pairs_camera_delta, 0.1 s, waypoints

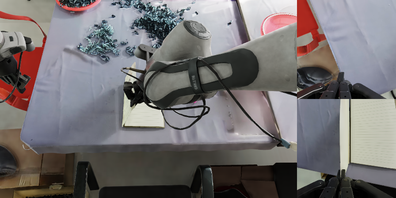R -47 13 870, -44 48 76, 90 24 37, 4. L -427 -33 924, 4 55 83, 93 28 -23, 1. Camera 871, 2 -55 -83

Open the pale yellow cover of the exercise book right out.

R: position x=+8 y=+6 z=-5 rotation rx=-1.5 ry=-1.4 rz=-2.1 grip=-3 | L: position x=-9 y=+8 z=-17 rotation rx=-1.7 ry=+0.8 rz=+0.9 grip=-1
